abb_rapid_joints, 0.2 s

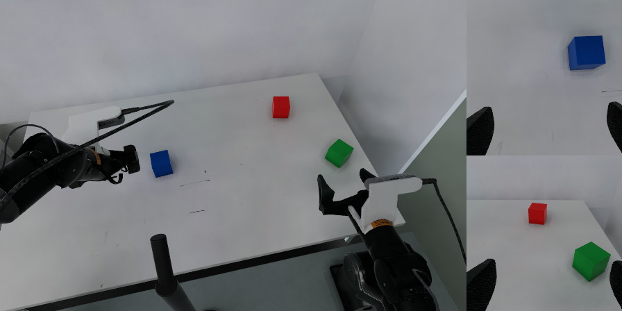R joints -3 1 1 -2 18 0, 177 -304 157, 97 -3 -24, -3 -100 0, 94. L joints -31 73 -52 13 44 -41, 288 173 173, 49 -5 -87, 5 -99 9, 94. Camera -107 -14 700, 58 -11 -81, -19 -98 -1
T_ROB_R: MoveAbsJ [-2.8,0.8,1.0,-2.1,18.0,0.3], vmax, fine, tool0;
T_ROB_R: g_MoveTo 93.8;
T_ROB_L: MoveAbsJ [-30.8,73.0,-52.0,13.3,44.0,-41.4], vmax, fine, tool0;
T_ROB_L: g_MoveTo 93.8;

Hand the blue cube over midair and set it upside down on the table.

T_ROB_L: MoveAbsJ [-34.9,82.1,-60.6,17.0,46.2,-48.0], vmax, fine, tool0;
